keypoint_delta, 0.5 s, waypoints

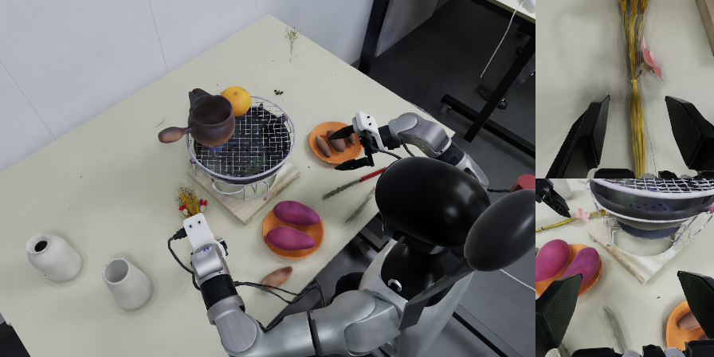R 173 753 558, -90 44 -6, -6 1 100, 82. L -127 869 361, -14 87 48, 90 -10 43, 49. Camera 908, 1 84 54, 100 -1 0

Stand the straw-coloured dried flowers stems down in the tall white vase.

L506521517446514462534503501
